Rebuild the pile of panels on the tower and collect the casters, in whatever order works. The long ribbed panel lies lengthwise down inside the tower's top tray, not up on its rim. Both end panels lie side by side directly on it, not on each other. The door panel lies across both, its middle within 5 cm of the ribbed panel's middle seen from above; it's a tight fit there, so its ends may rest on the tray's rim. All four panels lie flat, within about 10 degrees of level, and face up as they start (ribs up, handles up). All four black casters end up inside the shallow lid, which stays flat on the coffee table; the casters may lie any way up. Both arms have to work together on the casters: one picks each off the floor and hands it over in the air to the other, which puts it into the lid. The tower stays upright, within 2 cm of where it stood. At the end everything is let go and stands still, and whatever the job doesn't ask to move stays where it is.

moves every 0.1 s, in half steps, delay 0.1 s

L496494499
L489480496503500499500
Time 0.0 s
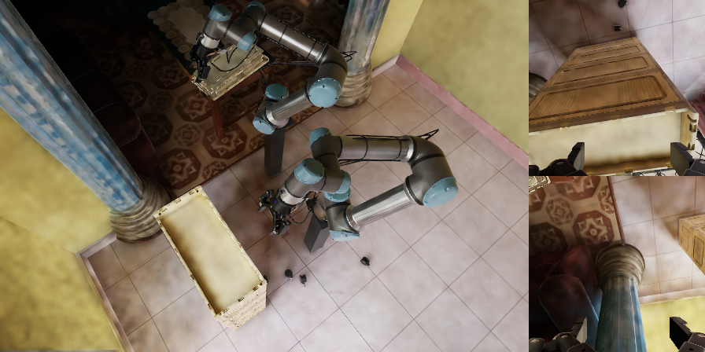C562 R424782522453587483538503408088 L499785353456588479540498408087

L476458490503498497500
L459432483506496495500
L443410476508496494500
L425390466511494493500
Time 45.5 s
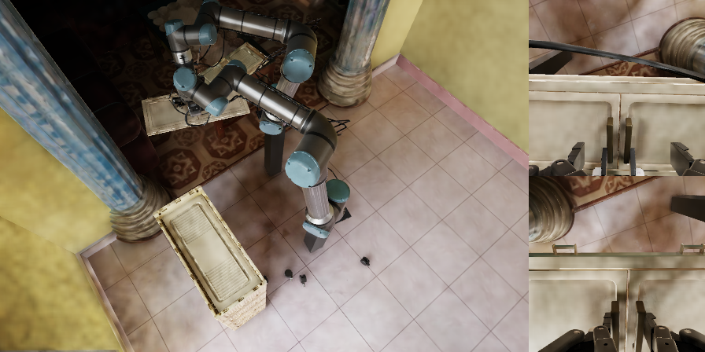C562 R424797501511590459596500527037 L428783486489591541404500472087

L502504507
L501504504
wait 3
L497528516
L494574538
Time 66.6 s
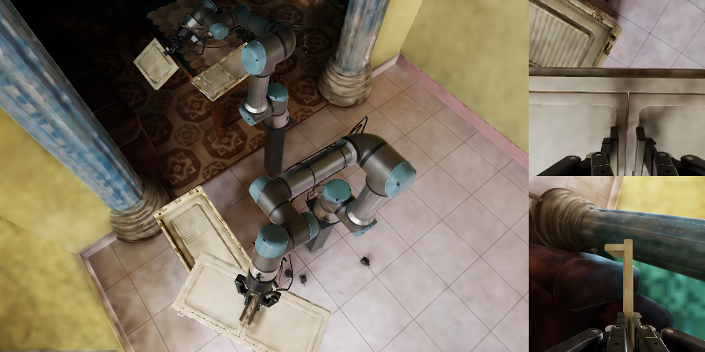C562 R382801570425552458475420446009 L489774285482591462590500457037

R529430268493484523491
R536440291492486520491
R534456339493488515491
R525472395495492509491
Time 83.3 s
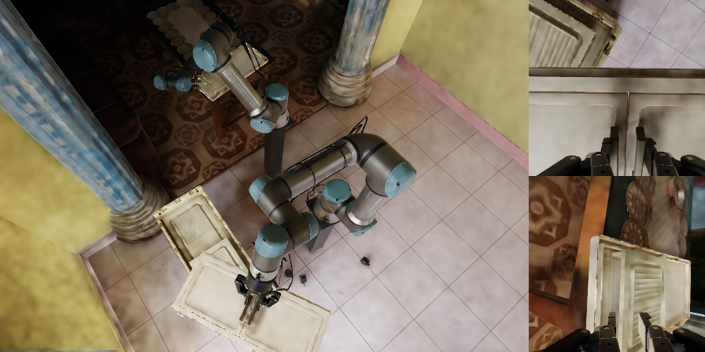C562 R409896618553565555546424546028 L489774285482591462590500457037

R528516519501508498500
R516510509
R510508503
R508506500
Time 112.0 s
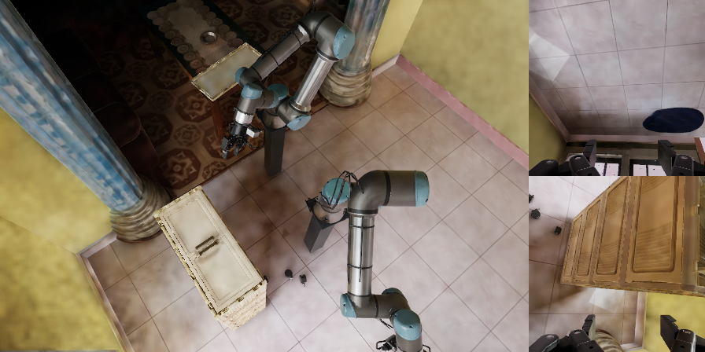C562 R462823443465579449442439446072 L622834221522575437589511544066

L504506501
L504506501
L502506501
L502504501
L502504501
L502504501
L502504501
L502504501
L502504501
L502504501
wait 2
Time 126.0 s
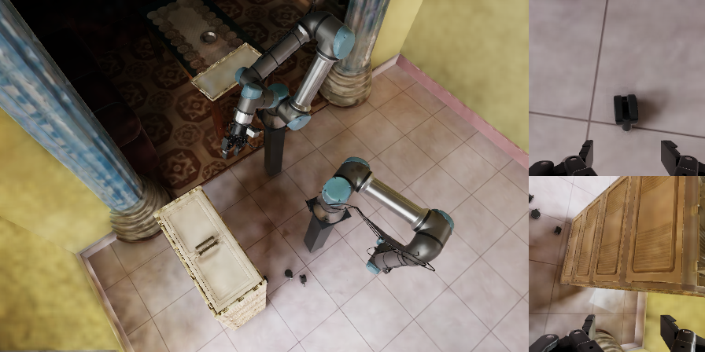C562 R462823443465579449442439446072 L684999362500600501572500569072

hold
L498510506500500500493
L493520510500498500494
L488530517500496500493
L483538522
L483538522500494500500
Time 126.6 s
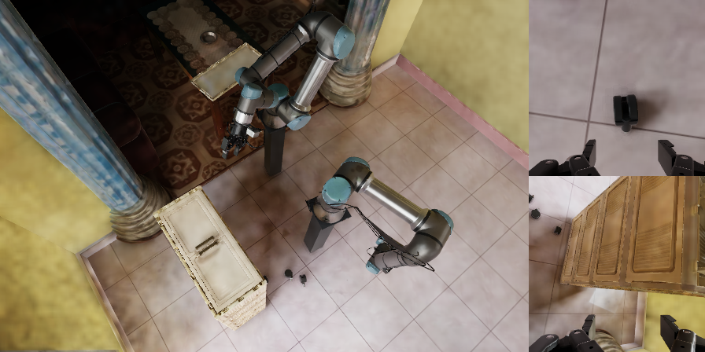C562 R462823443465579449442439446072 L684999363500600500572500570065

L483540522500494500494
L483542520500494500494
L483544520500494500494
L483546522500494500490
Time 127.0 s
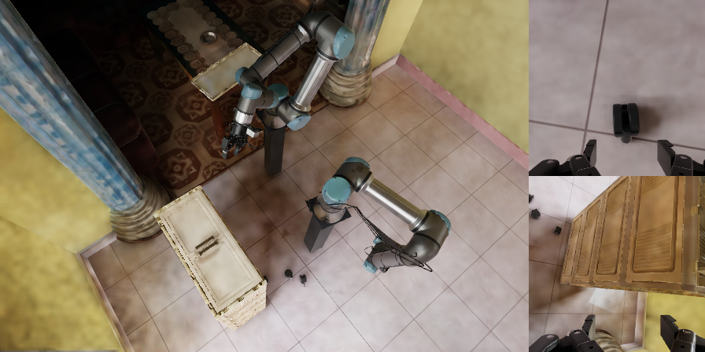C562 R462823443465579449442439446072 L682999365500600500570500571061

L483546522500492500500
L483544520500494500500
L486544517
L490546512
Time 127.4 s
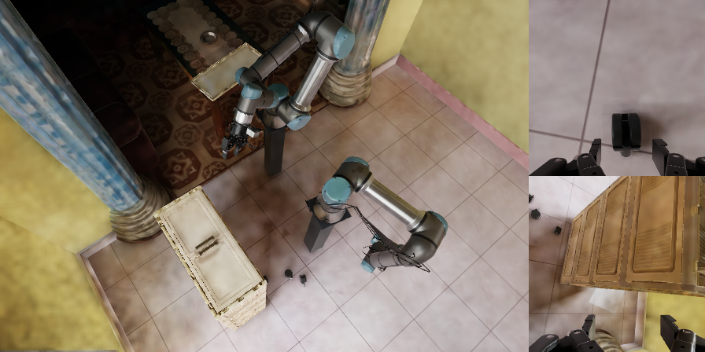C562 R462823443465579449442439446072 L680999367500600500568500573055

L493538508
L496540507
L496540505
L496544505
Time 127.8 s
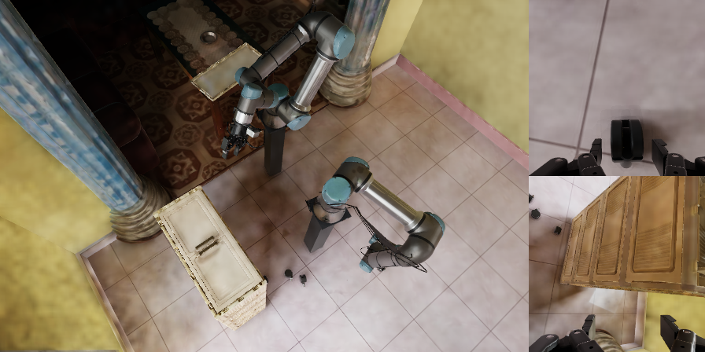C562 R462823443465579449442439446072 L680999368501600500568500573055

L496548505
L494538505
L494528505
L494516505499498502460
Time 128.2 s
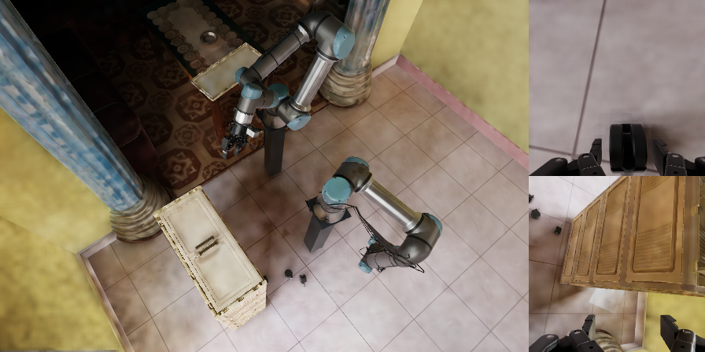C562 R462823443465579449442439446072 L680999368501600500568500573055

L497510503499498502460
L497506503499498502460
L497504503
L495502503500498500460
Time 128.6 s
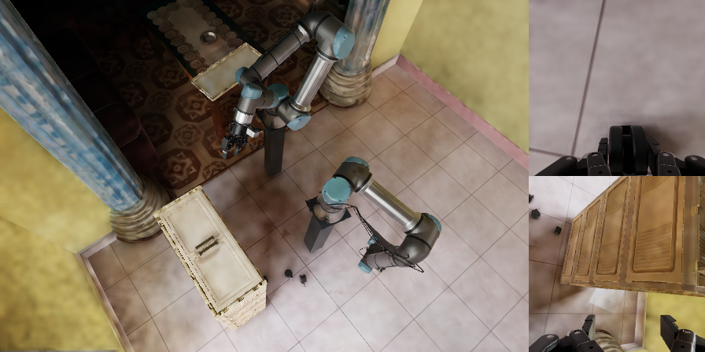C562 R462823443465579449442439446072 L680999368500600500568500574036

L494500505502500501464
L495470503500500500464
L494442505500500500464
L497412501
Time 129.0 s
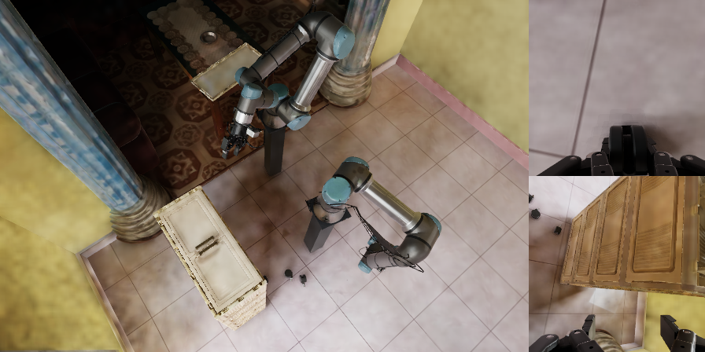C562 R462823443465579449442439446072 L680999369500600500568500574036

L498394499
L498414499
L498440499
L498466499
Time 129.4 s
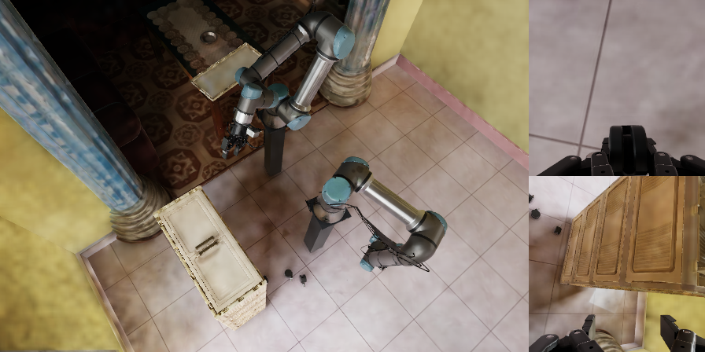C562 R462823443465579449442439446072 L680999369500600500568500574036

L498482499
L498492499
L498496499
hold
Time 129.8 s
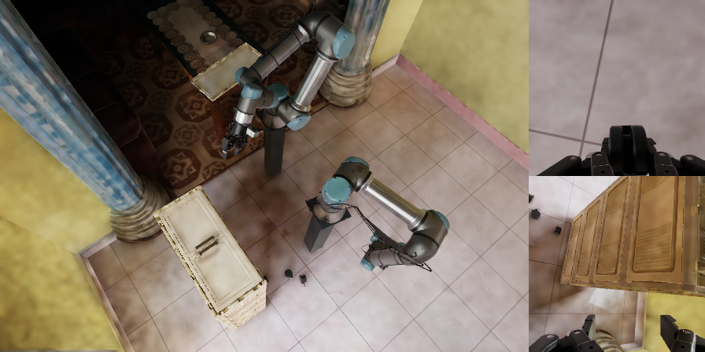C562 R462823443465579449442439446072 L680999369500600500568500574036

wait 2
L497500495
L494502479498506499490
L485506453497512497490
L473510420494522494490
L456516386490532491490
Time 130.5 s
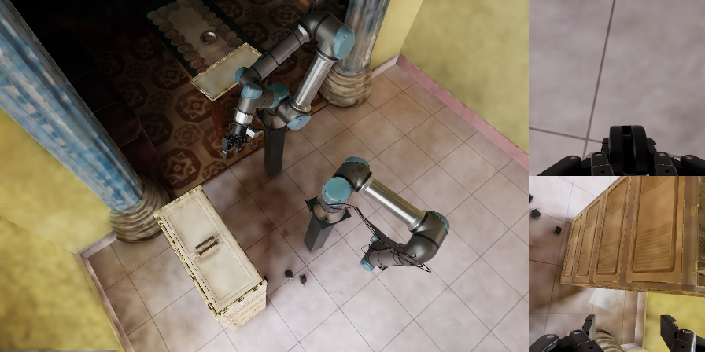C562 R462823443465579449442439446072 L679999365501600499570500572036

L436520356487542488490
L413522328483550486490
L384522307479560485490
L354522291478568485490
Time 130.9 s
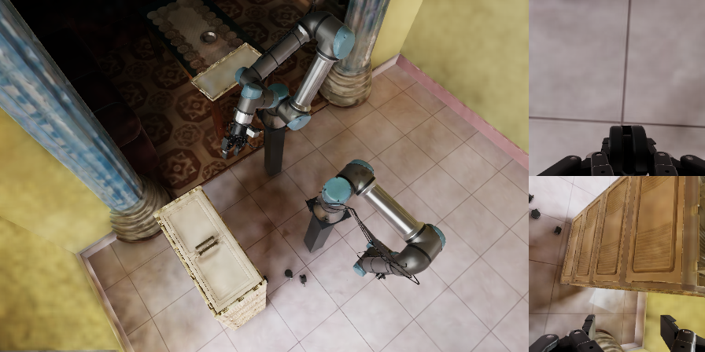C562 R462823443465579449442439446072 L671999347506600492581500558036

L379518338481554488490
L353516334478558489490
L324516334476564490490
L280514324471574491490
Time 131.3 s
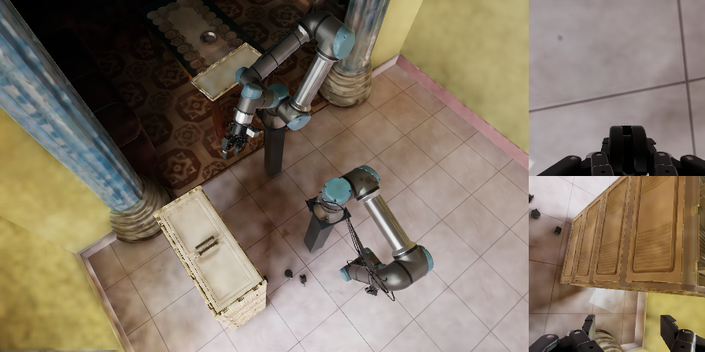C562 R462823443465579449442439446072 L654999325508598482593499536036

L316512365477560493490
L284508372473566494490
L255506386470572497490
L299504414475558499490
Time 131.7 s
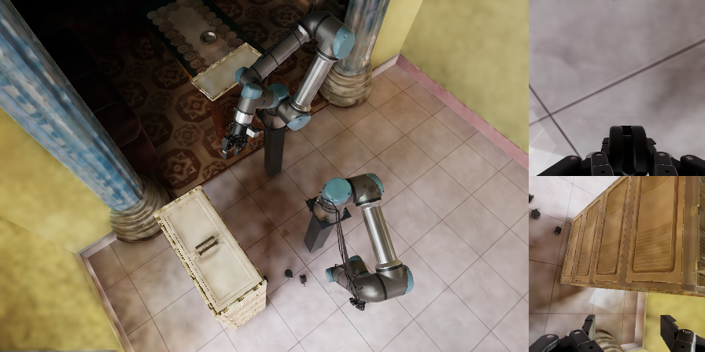C562 R462823443465579449442439446072 L626999304503594467600499505036

L264502424473566500490
L235498442470574501490
L286498462477560501490
L255494480472568504490
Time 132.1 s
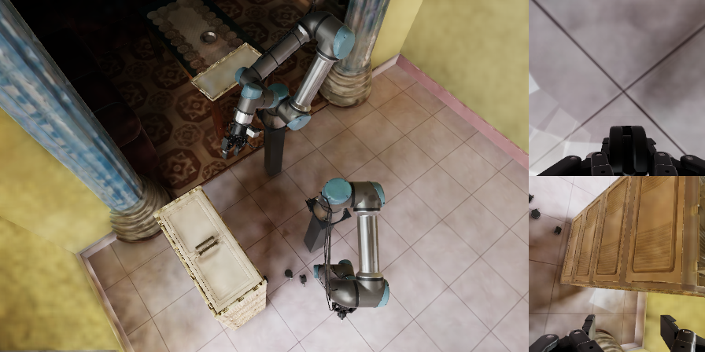C562 R462823443465579449442439446072 L597999296492590457597498478036

L237490504470572508490
L288492509477558507490
L268488532474564509490
L258484556474568511490
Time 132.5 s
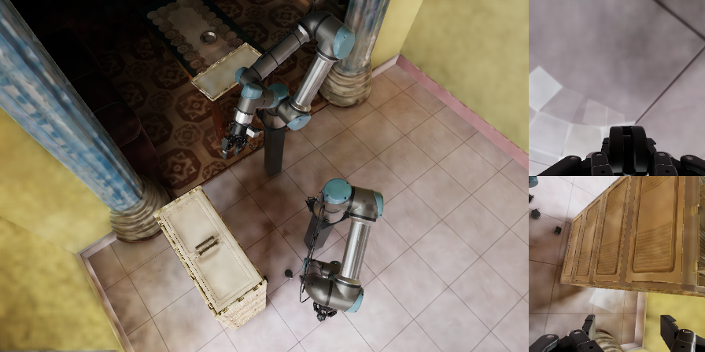C562 R462823443465579449442439446072 L572999296479585452590497456036

L241480584472576514490
L296484575477560512490
L302482595479562514490
L315480610478562516490
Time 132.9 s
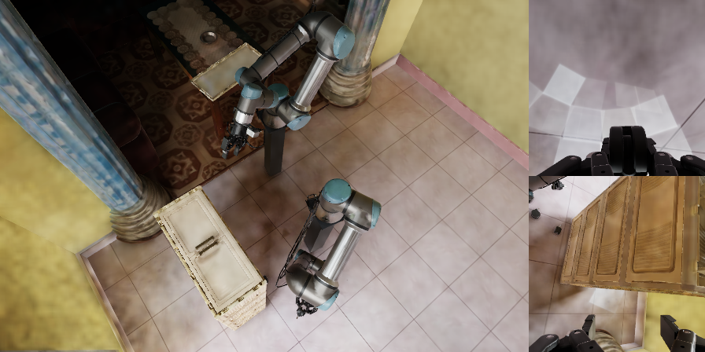C562 R462823443465579449442439446072 L544999304461578452574496433036

L318476627479564519490
L327474639479566519490
L347474641481562519490
L372474634486556519490
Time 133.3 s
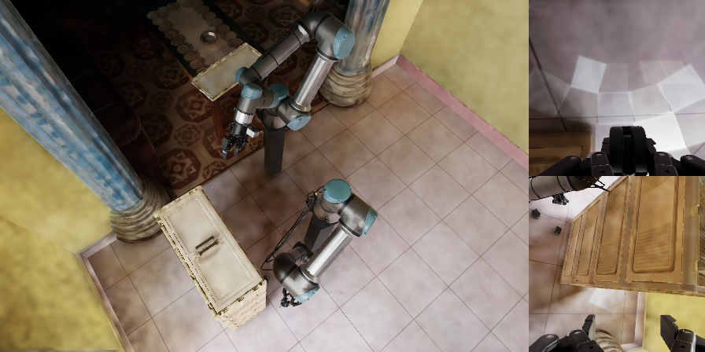C562 R462823443465579449442439446072 L522999318443571458555494416036

L398478619489548515490
L423482599492538512490
L448488574493528508490
L469494547496518505490
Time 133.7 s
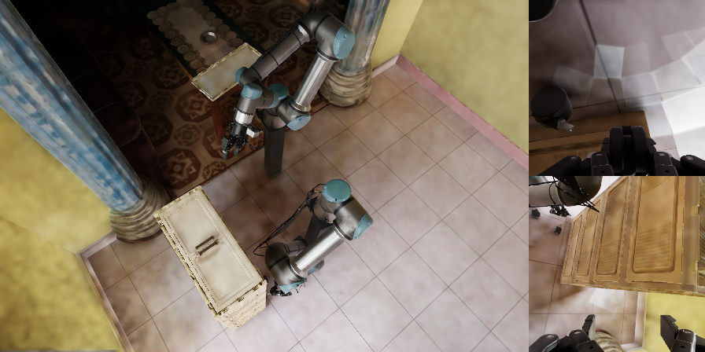C562 R462823443465579449442439446072 L509999333431565467537493407036

L485498527497510503490
L494500513
L500502508
L501502504
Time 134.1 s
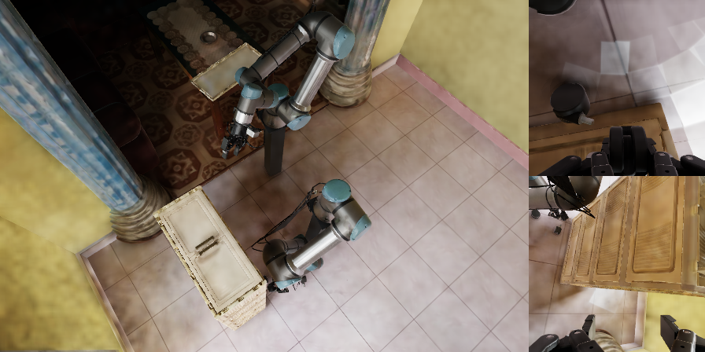C562 R462823443465579449442439446072 L508999335429564469534493406036

hold
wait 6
L494496505500502500490
L473484521499508504490
L444468545495520509490
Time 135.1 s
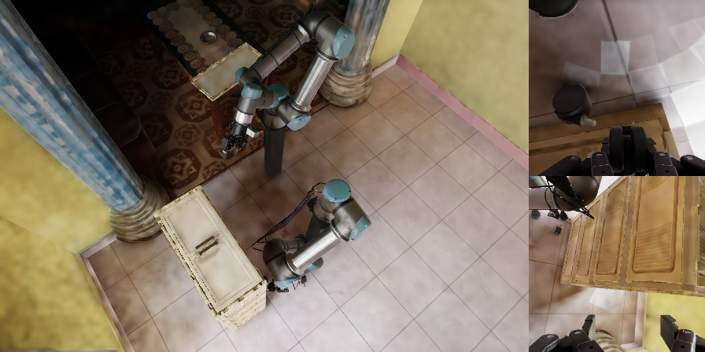C562 R462823443465579449442439446072 L508999336429564469534492406036

L408444578493532515490
L376422616493546521490
L354400660492558527490
L342382702492570531490
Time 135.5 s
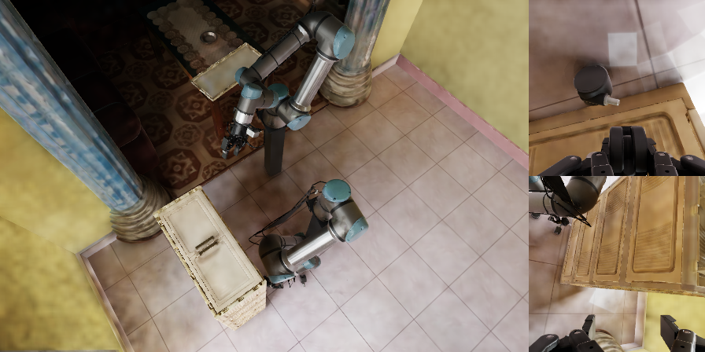C562 R462823443465579449442439446072 L494999349420557481517491402036

L378402669494556525490
L383392698495562528490
L395382727497568530490
L421404687499556525490
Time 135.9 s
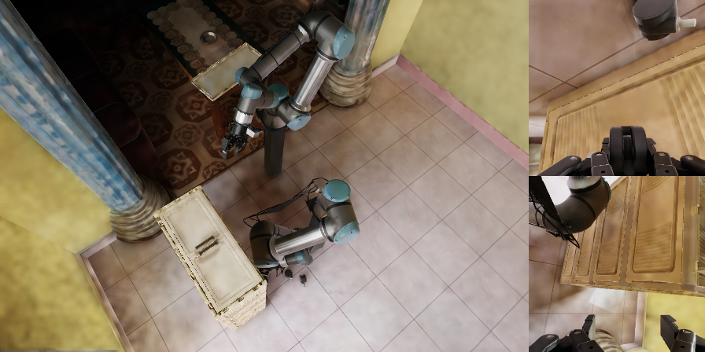C562 R462823443465579449442439446072 L480997369412548499496490401036

L429390721501564530490
L448380748502568532490
L464402702502556526490
L479392726506562529490
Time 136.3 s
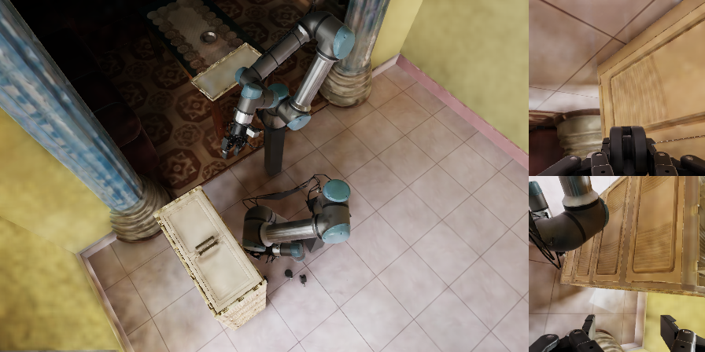C562 R462823443465579449442439446072 L472984396410537523471488405036

L500386735508564530490
L507410686507550523490
L523404696509554524490
L535406689510552522490
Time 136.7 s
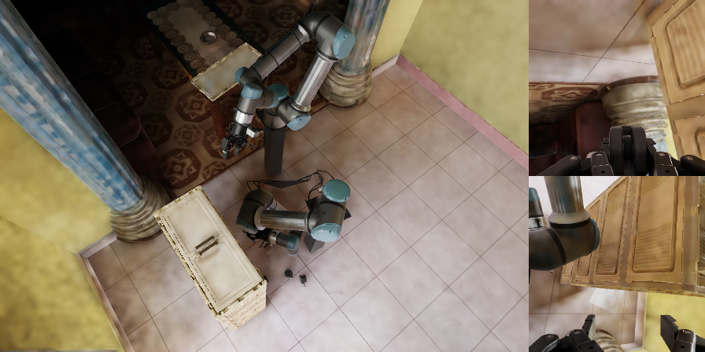C562 R462823443465579449442439446072 L471972420414526545451486414036

L545408684510552522490
L547418664509546519490
L542436626508536515490
L530456585505524510490
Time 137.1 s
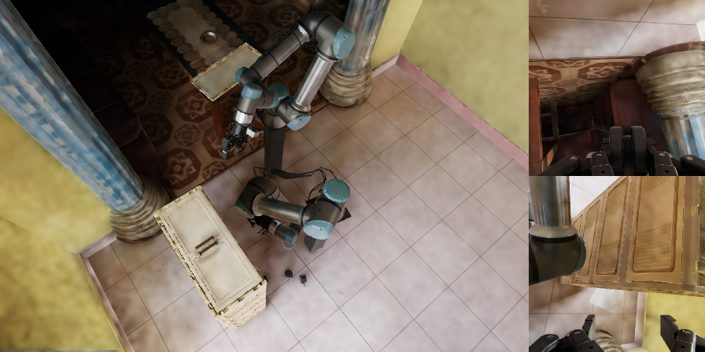C562 R462823443465579449442439446072 L477961443424517563435484426036

L518472550503514505490
L509484526501508503490
L502490513
L500494506
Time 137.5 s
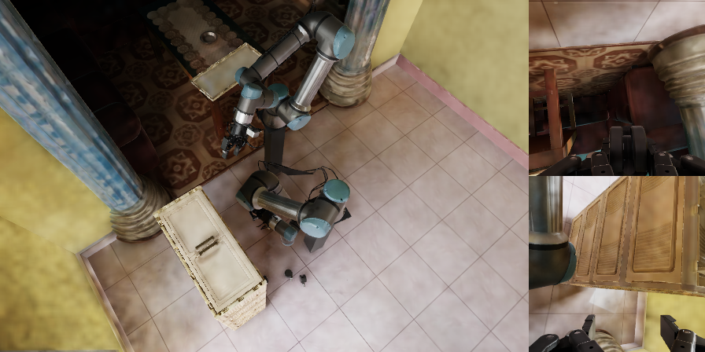C562 R462823443465579449442439446072 L479959447427515567432484429036

L501496504
L499496502
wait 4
R498506499501502498500
R490522497500504492500
R478546491501508484500
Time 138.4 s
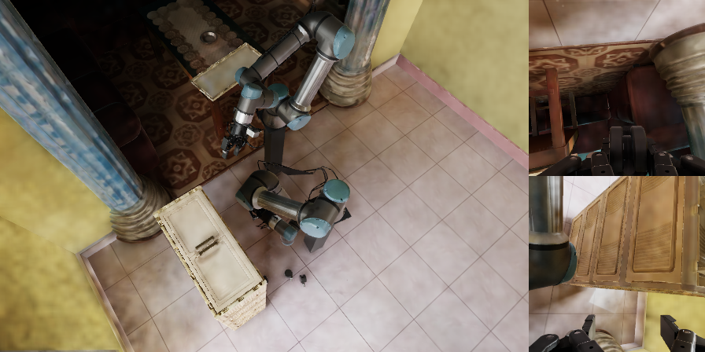C562 R462824443466579450441440446072 L479958447427515567431484429036

R464578487502512473500
R451612483501518463500
R441646481502524453500
R434680483501530442500
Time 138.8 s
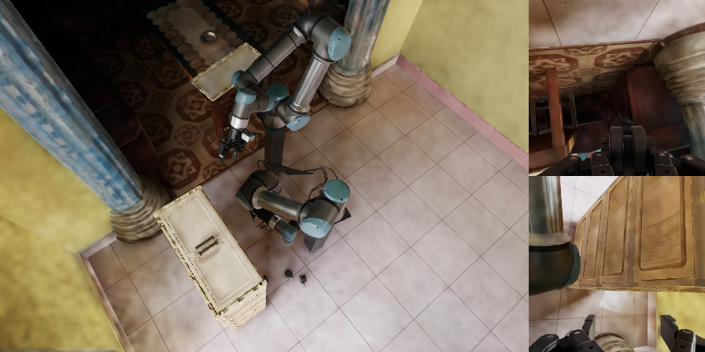C562 R457836441474584452430450450072 L479958447427515567431484429036

R432708489502536434500
R436734497502542425500
R446754506502548419500
R463700510503538436500
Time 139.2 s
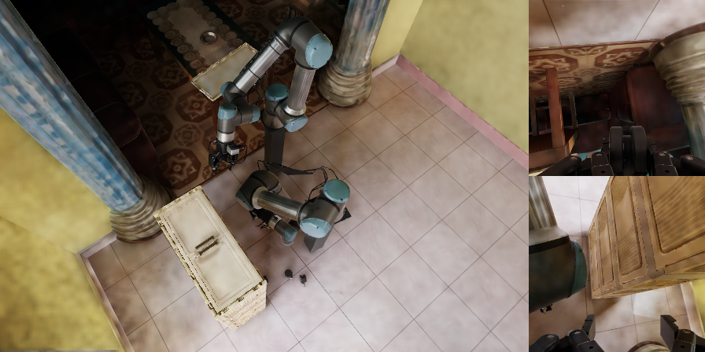C562 R450859440490589456413471460072 L479958447427515567431484429036

R476710518503542432500
R490720526504546428500
R504742535502554419500
R520756542503560411500
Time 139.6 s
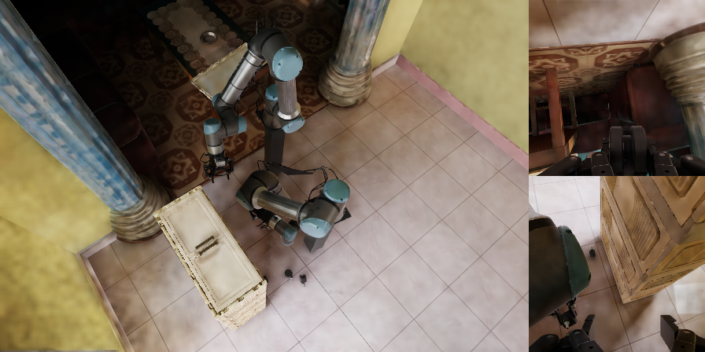C562 R447889443512589457402503480072 L479958447427515567431484429036

R523700534503548432500
R538696539503548430500
R555690540503550430500
R570694543503554423500
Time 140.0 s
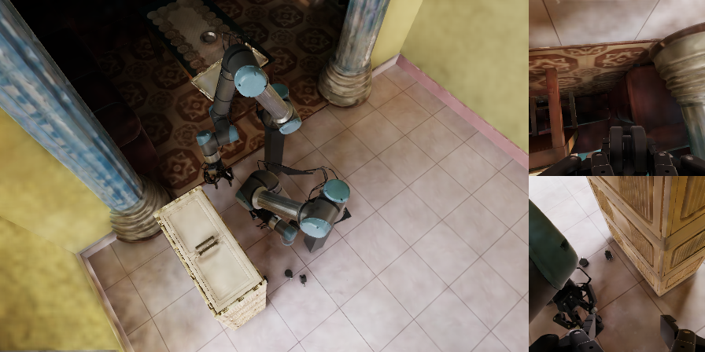C562 R451914448529584454406534501072 L479958447427515567431484429036

R585692543502558421500
R594678540504556421500
R600656535502554427500
R597632530502548434500
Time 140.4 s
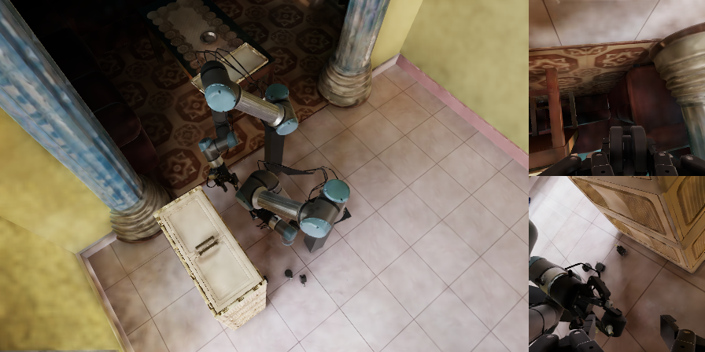C562 R462936453543572446424561522072 L479958447427515567431484429036

R589606524503542444500
R574582517502534454500
R555558511502524467500
R536536507500516479500
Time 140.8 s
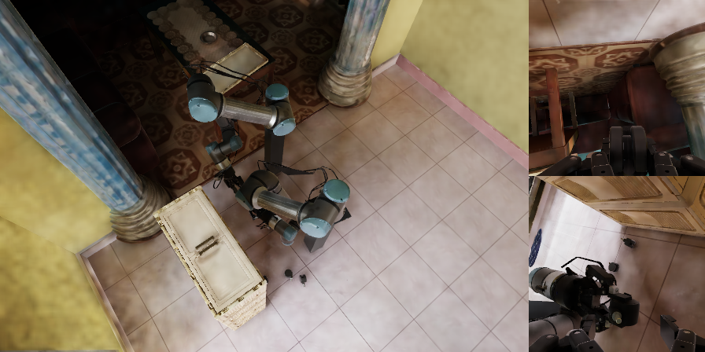C562 R471947455548564440442575532072 L479958447427515567431484429036

R520520504500508487500
R510510501500504494500
R504506501
hold
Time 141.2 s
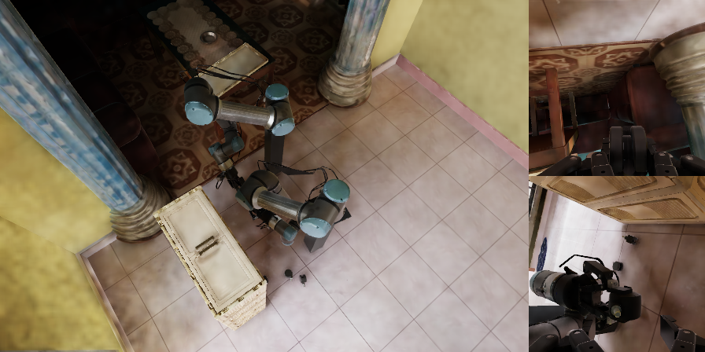C562 R473949455549562439446577534072 L479958447427515567431484429036

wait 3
R509514486
R529546455
R554574427
R565580420
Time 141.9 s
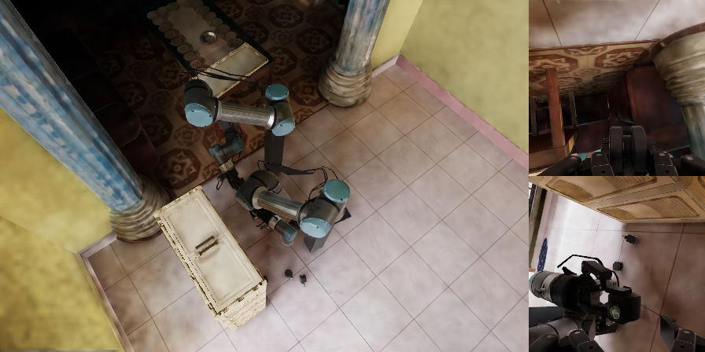C562 R475952452549562438446577534072 L479958447427515567431484429036

R555564438
R538542458
R524522478
R512510489
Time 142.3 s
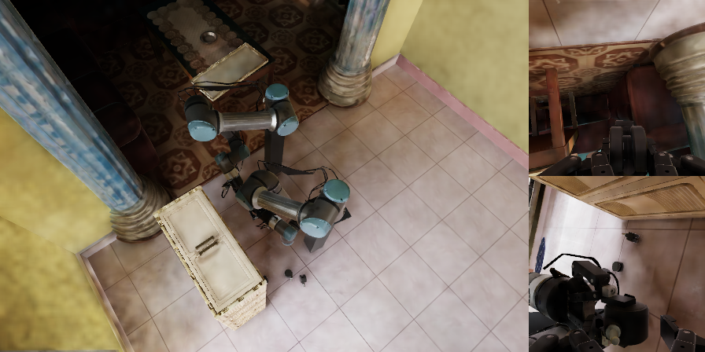C562 R481959445549562438446577534072 L479958447427515567431484429036

R506504494
R503502497
hold
hold
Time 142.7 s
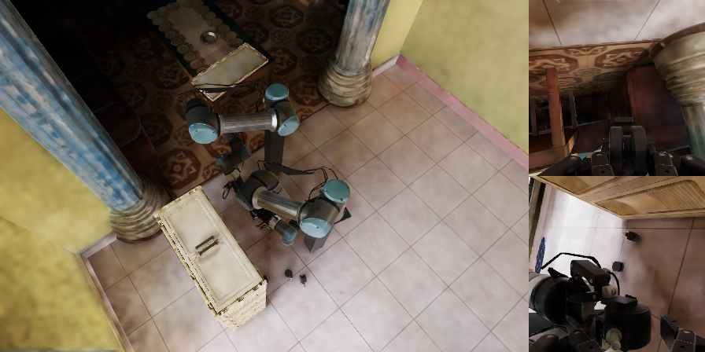C562 R481960445549562438446577534072 L479958447427515567431484429036

R501500498500500500460
R501500498500500500460
R501498498500500500460
hold
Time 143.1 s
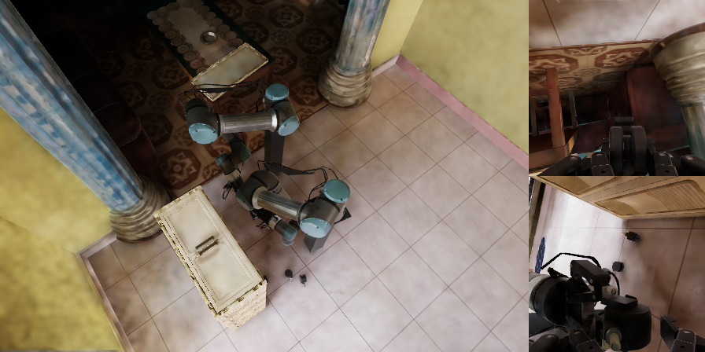C562 R481960445549562438446577534056 L479958447427515567431484429036

R500498500500500500460
R500500500500500500460
R500500500500500500460
R500500500500500500460 L500500500500500500536
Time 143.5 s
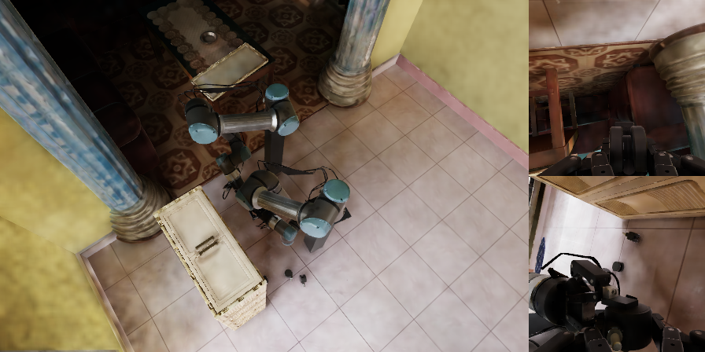C562 R481960445549562438446577534051 L479959447427515567431484429036

L500500500500500500536
L500500500500500500536
L500500500500500500536
L500500500500500500531
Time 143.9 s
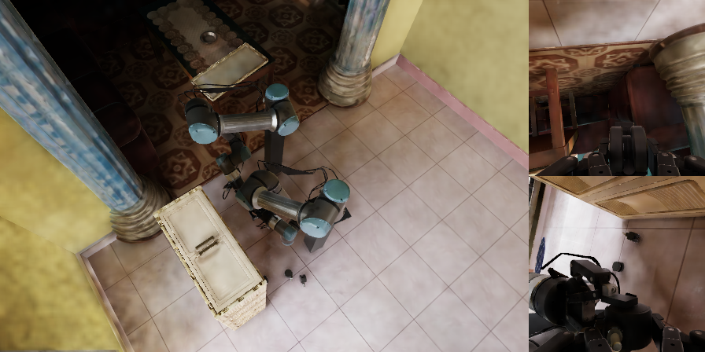C562 R481960445549562438446577534051 L479959447427515567431484429057

L500500500500500500515
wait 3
R486482517
R473464533
R455442555
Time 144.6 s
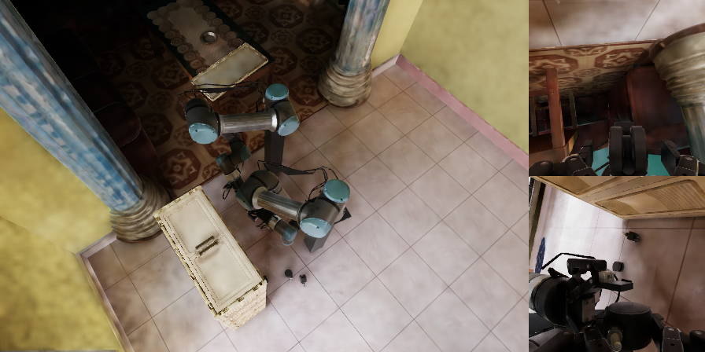C562 R481959445549561438446577534051 L479959447427515567431484429072

R444426571
R429410578500506500490
R419398584501510498490
R405388583501520496490
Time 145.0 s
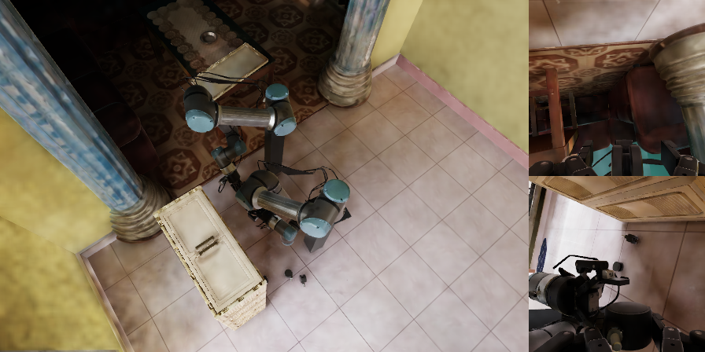C562 R472948455548561437447577535051 L479959447427515567431484429072

R394378584500528494490
R417404564499524496490
R415400565500530494490
R413396569500532494490
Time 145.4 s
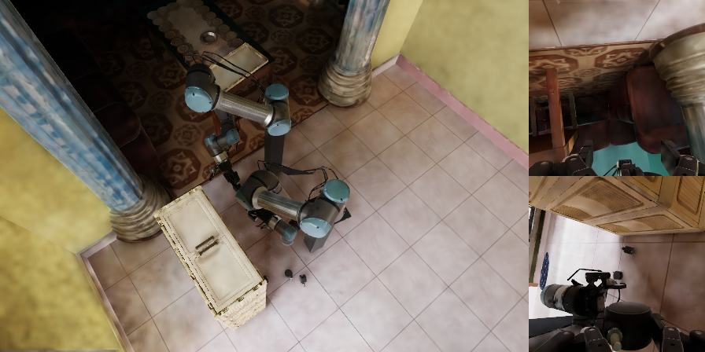C562 R461936463542560432453579541051 L479959447427515567431484429072

R408384578500538494490
R405372588500542492490
R429398572500532494490
R434394578500536494490
